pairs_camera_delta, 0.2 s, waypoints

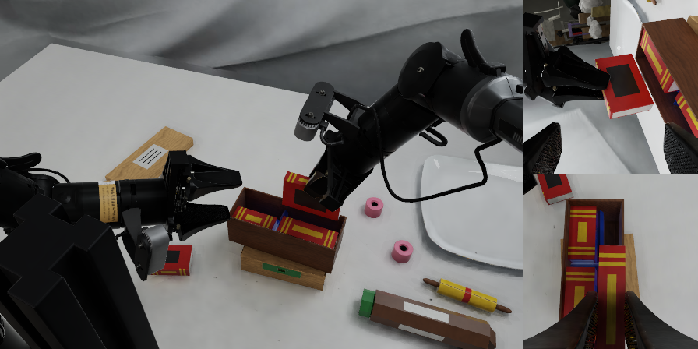R 75 10 608, -46 46 76, 37 -67 64, 18. L -47 30 573, 93 -4 36, -26 63 74, 69. Camera 616, 0 -70 -72

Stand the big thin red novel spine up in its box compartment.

R: position x=+0 y=+5 z=+4 rotation rx=-0.2 ry=+0.0 rz=+0.0 grip=-14 | L: position x=+0 y=+1 z=+1 rotation rx=-0.2 ry=-0.7 rz=+0.0 grip=+1
